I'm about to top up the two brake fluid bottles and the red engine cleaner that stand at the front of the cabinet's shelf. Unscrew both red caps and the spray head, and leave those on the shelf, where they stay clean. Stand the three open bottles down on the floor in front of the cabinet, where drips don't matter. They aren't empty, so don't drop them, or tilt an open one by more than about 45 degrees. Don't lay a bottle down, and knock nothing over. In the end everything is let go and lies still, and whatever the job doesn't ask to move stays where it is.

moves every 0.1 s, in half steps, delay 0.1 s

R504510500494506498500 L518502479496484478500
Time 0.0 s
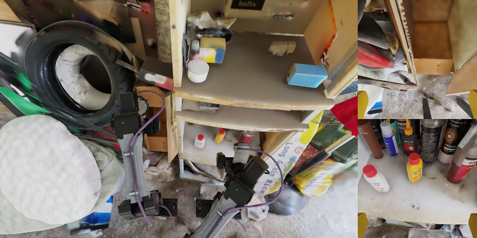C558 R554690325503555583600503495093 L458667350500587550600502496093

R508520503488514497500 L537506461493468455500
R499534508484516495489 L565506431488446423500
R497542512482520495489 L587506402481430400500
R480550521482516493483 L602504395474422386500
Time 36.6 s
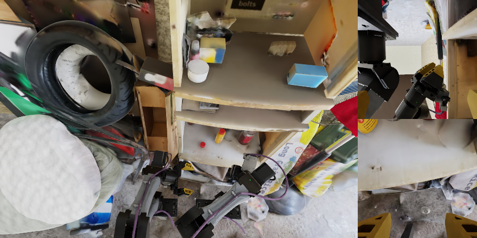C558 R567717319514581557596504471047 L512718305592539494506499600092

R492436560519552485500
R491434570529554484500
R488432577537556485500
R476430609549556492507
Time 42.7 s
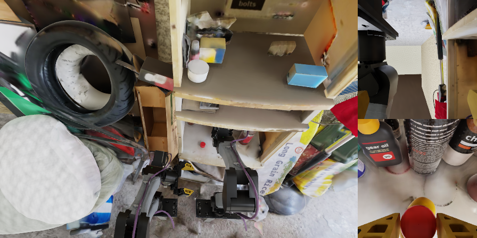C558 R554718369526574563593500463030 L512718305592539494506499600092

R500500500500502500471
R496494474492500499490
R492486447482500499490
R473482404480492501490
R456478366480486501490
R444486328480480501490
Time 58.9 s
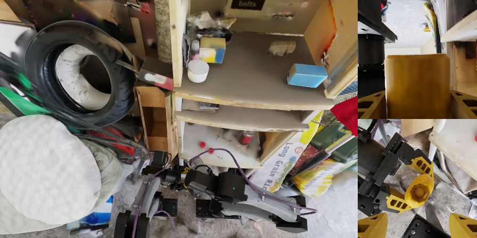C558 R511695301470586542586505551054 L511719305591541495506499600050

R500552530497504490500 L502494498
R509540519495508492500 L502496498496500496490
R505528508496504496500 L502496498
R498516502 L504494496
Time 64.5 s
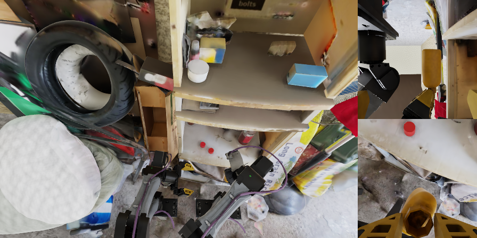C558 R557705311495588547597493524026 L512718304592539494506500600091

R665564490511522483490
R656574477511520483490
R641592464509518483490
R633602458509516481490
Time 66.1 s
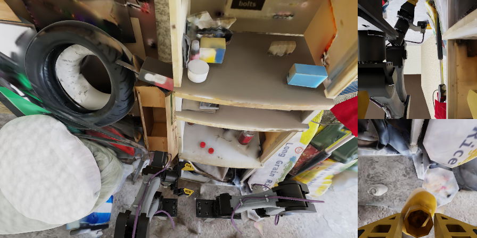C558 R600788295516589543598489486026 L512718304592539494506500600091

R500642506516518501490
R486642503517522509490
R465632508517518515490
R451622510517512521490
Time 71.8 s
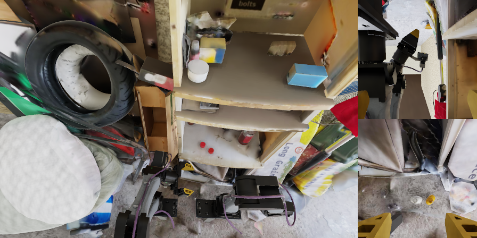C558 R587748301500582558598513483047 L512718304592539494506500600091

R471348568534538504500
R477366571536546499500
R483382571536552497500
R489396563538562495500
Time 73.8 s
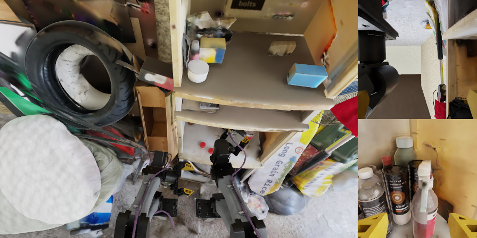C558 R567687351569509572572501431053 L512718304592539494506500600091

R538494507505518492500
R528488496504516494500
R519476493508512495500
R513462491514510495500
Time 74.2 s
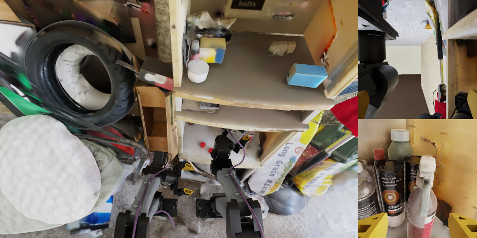C558 R571692355572511569569494428053 L512718304592539494506500600091

R513460489516510497500
R513460489516510497500
R513460489516510497500
R513460489516510497500
R513460489516510497500
R513460489516510497500
R511460491516510497500
R509464491514508497500
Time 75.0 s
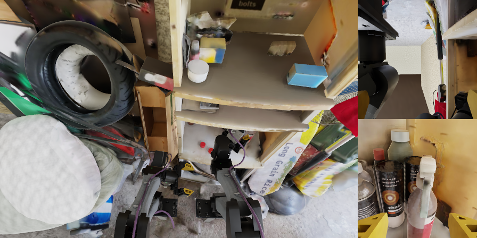C558 R571691355572510569569495428053 L512718304592539494506500600091

R509472491512508497500
R509478491508508499500
R509482491506508498500
R509486491506508498500
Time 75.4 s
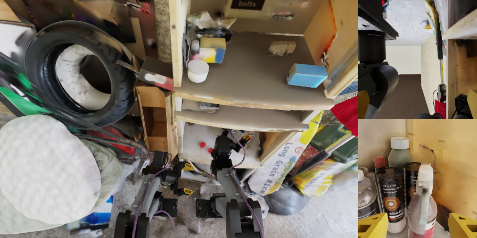C558 R571689355572507569569497428053 L512718304592539494506500600091

R509486491506508498500
R509486491504508498500
R509490491504508500500
R509490491504508500500
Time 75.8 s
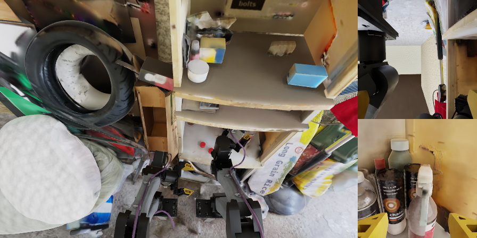C558 R571688355572506569569498428053 L512718304592539494506500600091

R507490490504506500500
R507490490504506500500
R507490490502508500500
R507492492502508500500
R507494492502506500500
R507494492502506500500
R507492492502506500500
R515486511506502498500
R524480530510498499500
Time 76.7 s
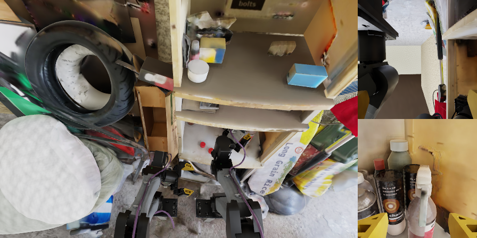C558 R572688354573505568568498427054 L512718304592539494506500600091

R537480547512496499500
R540478559512494499500
R546476559510494499500
R548478558508496499500
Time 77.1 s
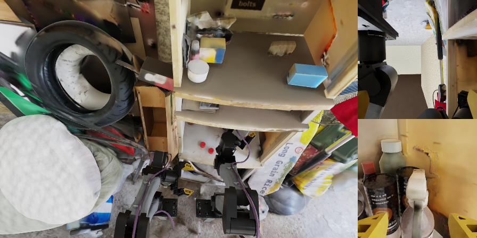C558 R579689359575506566566499425054 L512718304592539494506500600091

R545488545504502498500
R542498535500506500500
R524498524
R513490515
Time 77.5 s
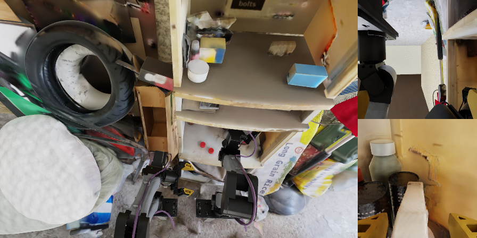C558 R587690365577507563564498423054 L512718304592539494506500600091

R501488510
R499488510
R499488510
R499488510
R499488510
R499488510
R499488510
R499488510
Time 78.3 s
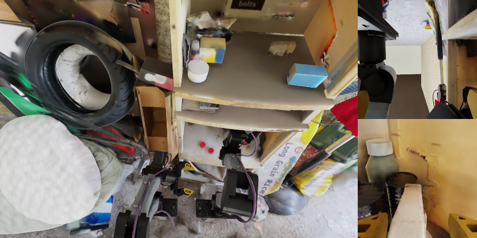C558 R588690365578507563563498422054 L512718304592539494506500600091

R499490508
R500496506
hold
hold
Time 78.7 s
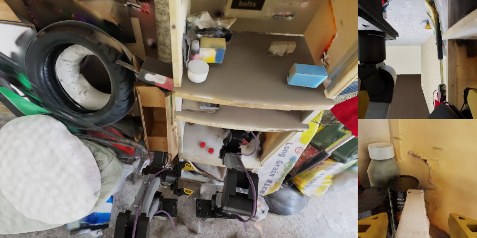C558 R588689366577506563563499423054 L512718304592539494506500600092

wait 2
R500498500500500498460
R500498500500500498460
R500500500500500500465
R500500500500500500473
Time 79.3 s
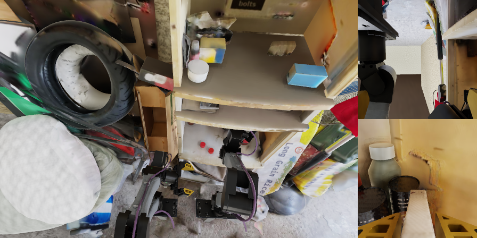C558 R588689366577505563564499423028 L512718304592539494506500600092

R500500498500500500473
R500500498500500500473
R495486492498502496490
R489472485494502494490
R459480453488500495490 L498500500
R435488423484498499490 L498500502498498500500
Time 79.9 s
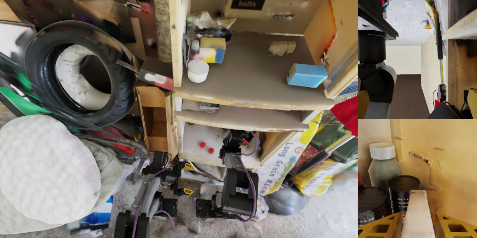C558 R588689366577506564564497423028 L512718304592539494506500600092

R413498393484498499490 L496502502494494502500
R413514373482504499490 L492502501492492501500
R423520366482510495490 L488504505488488501500
R432520361482516493490 L486506505484484501500
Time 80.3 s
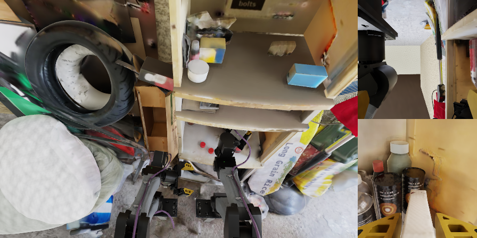C558 R571685354571509570571492430028 L511718305592539496505500600092

R441514373486510493490 L484506501480482503500
R446512386488504493490 L484508497476482502500
R448520414488488497490 L484508497474482502500
R446522436486476499490 L482510497474480502500
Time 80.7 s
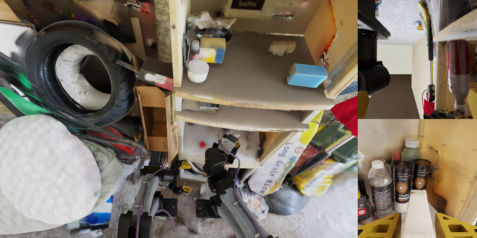C558 R555684339562510577578491438028 L509719307592540502496505600092

R443518450482460503490 L482510497474480502500
R439512457479448507490 L482512497474480502500
R443506454479446511490 L484512495476482502500
R443508454479446511490 L484510495478482502500
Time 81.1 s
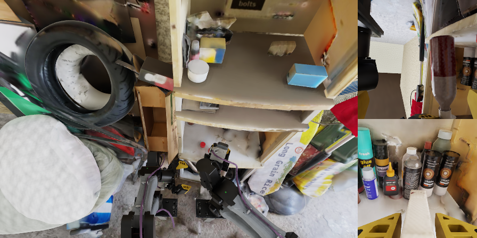C558 R542686333538518591593489464028 L507720309591540507487512598092

R448506448485452513490 L486510495478484502500
R456504447491460517490 L486510495480486503500
R456502449495466520490 L490510495484490503500
R459498453496470524490 L492508493488492503500
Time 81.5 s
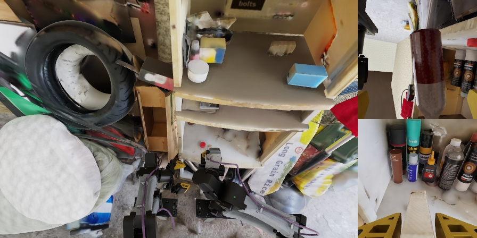C558 R528686325502529596600496499028 L505720310591540512480516597092

R458490465501476512490 L495506492488494503500
R458478477508478505490 L497506492488494503500
R484474493512494501490 L497506492488496503500
R504472504514504503490 L497508492490496503500
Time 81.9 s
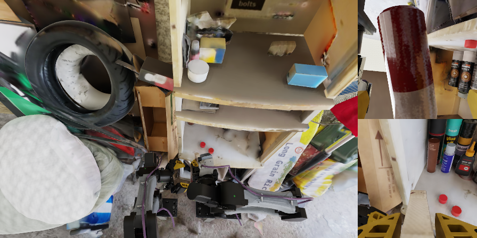C558 R516688318478535591597503522028 L505720311591541512479518596092

R515472509514510503490 L497506490490496503500
R515472509514510503490 L497506492492496503500
R517474509514510503490 L497506490490496501500
R517474509514510503490 L497506490490498501500
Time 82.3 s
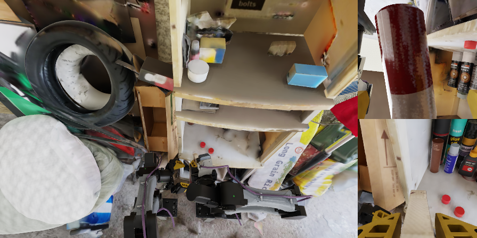C558 R515688318477535591597503524028 L504720311590541513478518596092

R517474509514510503490 L497506490490498501500
R518474507514510503490 L497506490492498501500
R518474507514510503490 L499504492492498501500
R517474509512510503490 L499504492492498501500
R518476507512510503490 L499504492494498502500
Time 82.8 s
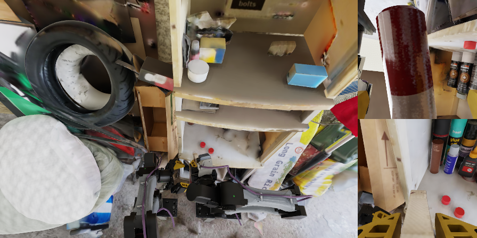C558 R515687318477534591597503524028 L504720311590541513478518596092

R518478507512510503490 L499504492494498502500
R518478507512510503490 L499504492494498502500
R518480507512510501490 L499506490492498501500
R518480507512510501490 L499506490492498501500
R518480507512510501490 L499506492492498501500
R518480507512510501490 L499504492492498501500
R518480507512510501490 L499504492492498501500
R518482507510508501490 L499504492492498501500
R516486507508508501490 L499504492492498501500
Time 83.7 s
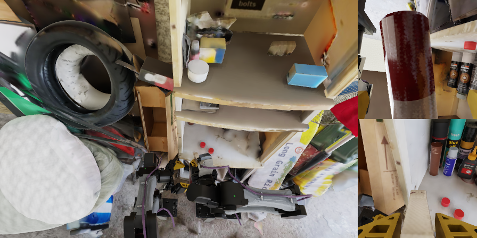C558 R515686318478532592597504522028 L504720310590541513478519596092

R512492505506506498490 L499504492492498501500
R510494505504504498490 L499504492492498501500
R510496503 L499504492492498501500
R510496503 L499504492492498501500
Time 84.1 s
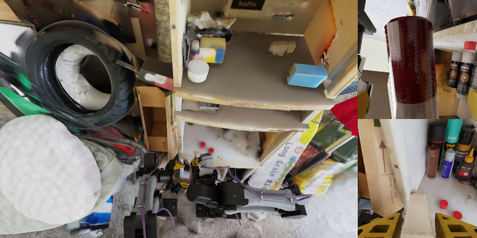C558 R516685319479531593598503521028 L504720310590541512478519596092

R508496503 L499504492494498502500
R510496503 L498504494
R510496503 L498502498
R510496503
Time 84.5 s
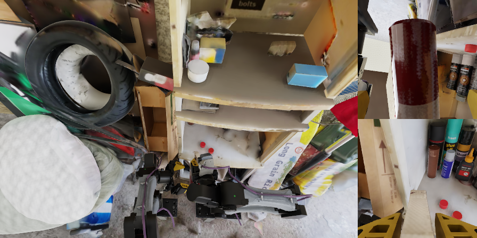C558 R516685319479531593598503521028 L504721309590542512478521595092

R510496503
R510496503
R492494499505504508490
R474492494509504519490
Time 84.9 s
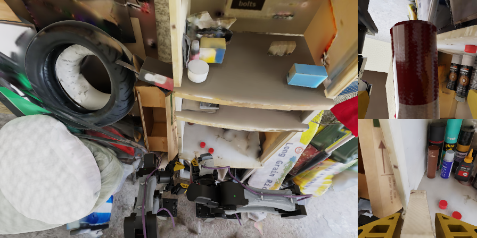C558 R516685319480530593598503520028 L504721309590542512477522595092

R443494484509496521490
R417498478509490519490
R421504478505488510490
R435508481504488506490
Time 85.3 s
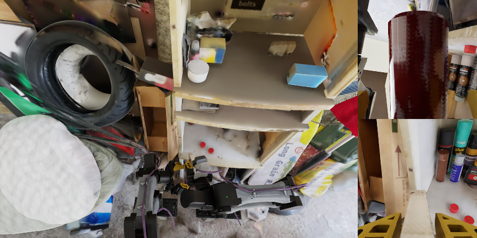C558 R508684316474526593597506525028 L504721309590542512477522595092

R467516490502492498490
R488520495503496492490
R498522498503498490490 L500500500500500500460
R498524498503498490490 L500500500500500500460
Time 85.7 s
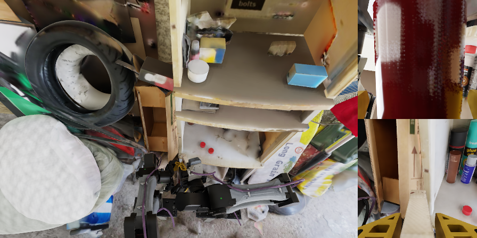C558 R503683315470525592595509529028 L504721309590542512477522595083

R498524498503498490490 L500500500500500500460
R500524498503498490490 L500500500500500500460
R500524498503498490490 L500500500500500500460
R498524498503498490490 L500500500500500500460
